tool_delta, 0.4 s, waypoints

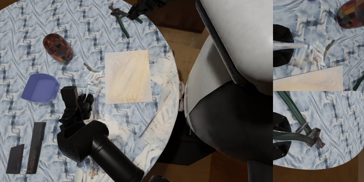R -41 765 642, -66 74 16, 24 0 97, 21. L -235 766 189, -4 75 66, 100 0 7, 13. Camera 784, 0 96 27, 100 0 0

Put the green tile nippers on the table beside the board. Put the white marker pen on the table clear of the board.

R500500500500500500520 L500501501500500500522
